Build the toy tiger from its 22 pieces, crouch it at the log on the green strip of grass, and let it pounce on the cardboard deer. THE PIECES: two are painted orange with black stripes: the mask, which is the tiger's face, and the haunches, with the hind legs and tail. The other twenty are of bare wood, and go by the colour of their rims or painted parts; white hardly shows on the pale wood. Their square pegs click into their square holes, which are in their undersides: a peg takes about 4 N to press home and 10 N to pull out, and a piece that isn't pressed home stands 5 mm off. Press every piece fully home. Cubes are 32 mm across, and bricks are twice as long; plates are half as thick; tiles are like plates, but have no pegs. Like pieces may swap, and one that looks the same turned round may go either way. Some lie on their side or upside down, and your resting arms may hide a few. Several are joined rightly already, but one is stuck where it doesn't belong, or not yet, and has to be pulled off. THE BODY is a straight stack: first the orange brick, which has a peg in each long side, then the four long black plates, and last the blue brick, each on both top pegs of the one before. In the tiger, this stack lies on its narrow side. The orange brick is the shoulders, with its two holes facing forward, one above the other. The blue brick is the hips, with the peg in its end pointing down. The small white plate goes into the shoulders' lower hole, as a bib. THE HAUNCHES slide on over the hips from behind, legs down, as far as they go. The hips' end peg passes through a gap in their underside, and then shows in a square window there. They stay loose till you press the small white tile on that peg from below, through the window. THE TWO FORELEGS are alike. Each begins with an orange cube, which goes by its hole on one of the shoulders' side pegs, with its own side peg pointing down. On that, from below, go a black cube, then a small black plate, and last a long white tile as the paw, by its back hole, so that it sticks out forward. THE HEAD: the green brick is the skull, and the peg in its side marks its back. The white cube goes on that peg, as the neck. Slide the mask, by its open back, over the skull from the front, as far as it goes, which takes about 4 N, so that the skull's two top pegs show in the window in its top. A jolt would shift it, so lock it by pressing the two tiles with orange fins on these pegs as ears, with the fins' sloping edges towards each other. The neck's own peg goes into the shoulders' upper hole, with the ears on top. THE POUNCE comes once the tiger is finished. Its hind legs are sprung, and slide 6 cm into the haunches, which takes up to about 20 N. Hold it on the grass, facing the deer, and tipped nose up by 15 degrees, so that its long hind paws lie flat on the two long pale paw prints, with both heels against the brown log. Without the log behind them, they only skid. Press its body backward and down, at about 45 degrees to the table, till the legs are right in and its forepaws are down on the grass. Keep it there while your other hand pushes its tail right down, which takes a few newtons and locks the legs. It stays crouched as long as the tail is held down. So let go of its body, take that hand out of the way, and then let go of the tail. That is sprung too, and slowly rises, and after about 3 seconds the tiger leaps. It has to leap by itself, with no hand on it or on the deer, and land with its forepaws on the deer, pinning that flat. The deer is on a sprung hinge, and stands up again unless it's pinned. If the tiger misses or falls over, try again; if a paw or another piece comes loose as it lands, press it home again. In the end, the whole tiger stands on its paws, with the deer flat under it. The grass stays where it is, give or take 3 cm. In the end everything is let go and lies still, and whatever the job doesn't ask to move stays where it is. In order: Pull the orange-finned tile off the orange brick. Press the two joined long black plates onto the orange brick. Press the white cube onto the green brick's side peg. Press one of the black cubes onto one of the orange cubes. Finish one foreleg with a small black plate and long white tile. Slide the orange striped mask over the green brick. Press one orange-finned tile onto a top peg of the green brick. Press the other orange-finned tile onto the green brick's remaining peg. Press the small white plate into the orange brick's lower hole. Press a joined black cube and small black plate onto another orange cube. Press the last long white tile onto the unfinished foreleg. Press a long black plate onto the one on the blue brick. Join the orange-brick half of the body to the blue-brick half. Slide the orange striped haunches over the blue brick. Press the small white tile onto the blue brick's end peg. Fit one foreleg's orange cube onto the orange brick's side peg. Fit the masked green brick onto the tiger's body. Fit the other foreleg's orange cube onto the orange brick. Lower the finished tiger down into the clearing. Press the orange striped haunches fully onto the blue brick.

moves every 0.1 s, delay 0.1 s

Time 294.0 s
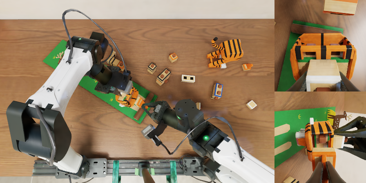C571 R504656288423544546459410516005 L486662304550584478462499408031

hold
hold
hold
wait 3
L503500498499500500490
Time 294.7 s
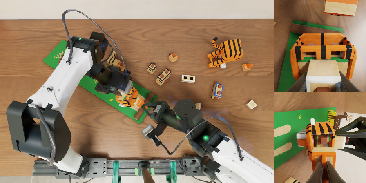C571 R504656287423544546458411516005 L486662304550584478462499408031

L506501497497500500490
L509500496497500499490
L512499495496500499490
L513498495497499499490
L513497496
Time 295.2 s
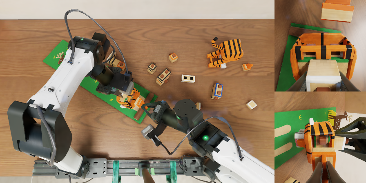C571 R504656287423544546459410516005 L488662302550583476461497408031

L513496497
L512495497
L511495498
L510494499
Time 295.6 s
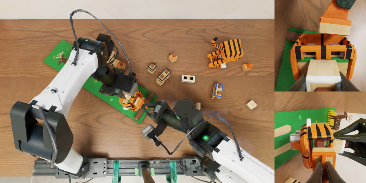C571 R504656287423544546459410516005 L491661300550583474461495408031

L511494499500499498490
R500500499 L512493499
R500501499 L512493499499499497490
L512492499499499496490
